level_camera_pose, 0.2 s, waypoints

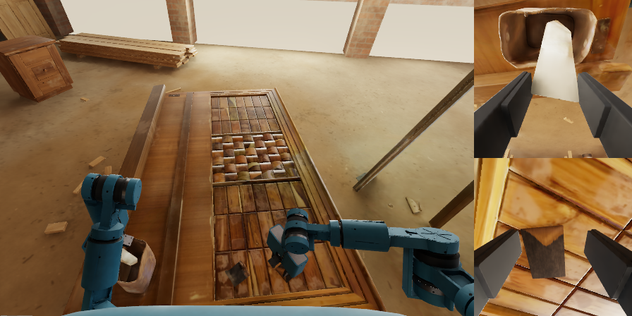R 160 828 335, -2 100 -2, -51 1 86, 58. L -359 660 308, -19 98 0, -4 -1 -100, 41. Base. Camera 891, 0 68 74, 100 -1 0
R540707334498600498449501586058 L410665327481598500496499400041 B500500500

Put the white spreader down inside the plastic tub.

R539706336495600498454500589056 L410668327481598500496499400035
